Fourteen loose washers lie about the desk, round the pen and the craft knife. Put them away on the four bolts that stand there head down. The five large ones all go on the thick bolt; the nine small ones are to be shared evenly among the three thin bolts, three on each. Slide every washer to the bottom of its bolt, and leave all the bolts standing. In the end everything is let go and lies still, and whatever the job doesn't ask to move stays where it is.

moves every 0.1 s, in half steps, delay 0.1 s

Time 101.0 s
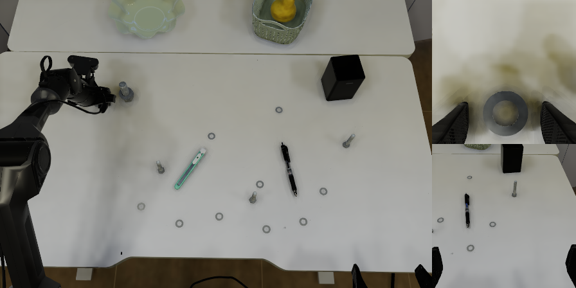C567 R568677267501553585600499499100 L416739385507593536599498488056

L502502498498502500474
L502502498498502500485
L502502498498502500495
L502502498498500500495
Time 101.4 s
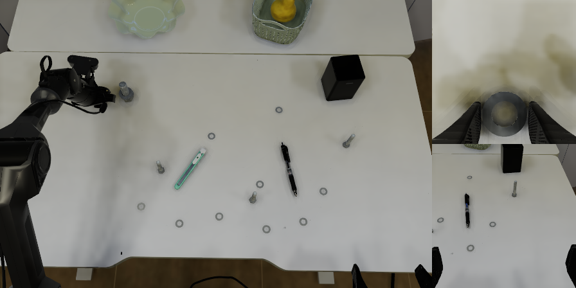C567 R568677267501553585600499499100 L416739385507593536599498488036

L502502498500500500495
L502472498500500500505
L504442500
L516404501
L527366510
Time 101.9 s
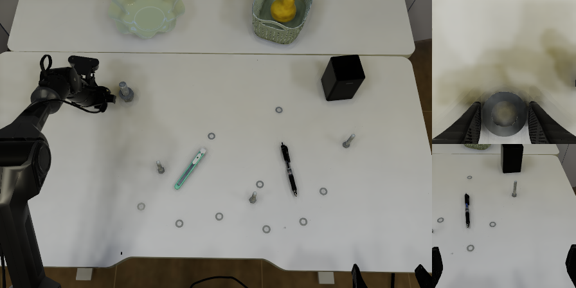C567 R568677267501553585600499499100 L419736383508595530599496487036

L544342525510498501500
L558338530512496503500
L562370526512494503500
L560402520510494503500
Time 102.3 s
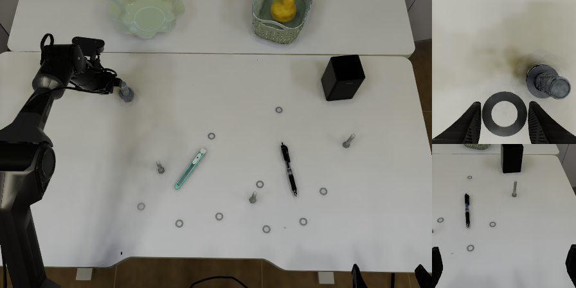C567 R568677267501553585600499499100 L429718386507595531599496488036

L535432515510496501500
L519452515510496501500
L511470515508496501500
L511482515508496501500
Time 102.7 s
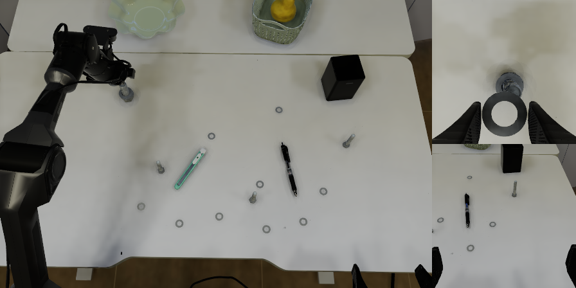C567 R568677267501553585600499499100 L434716386507595531599496489036

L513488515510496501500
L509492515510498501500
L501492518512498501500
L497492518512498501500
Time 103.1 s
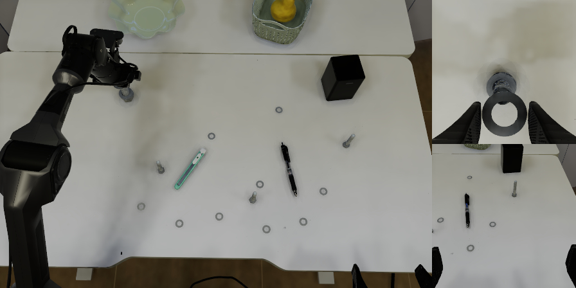C567 R568677267501553585600499499100 L437719386507595529599496489036

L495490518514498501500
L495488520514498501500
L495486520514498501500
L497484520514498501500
